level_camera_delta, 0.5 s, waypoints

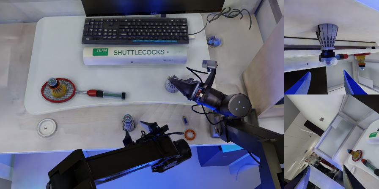R 84 641 351, -90 -24 36, 0 83 56, 51. L -29 814 270, -44 53 73, -86 -1 -51, 53. Camera 909, 0 90 43, 100 1 0

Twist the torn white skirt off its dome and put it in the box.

R500500500500500500501 L476530539499500501499
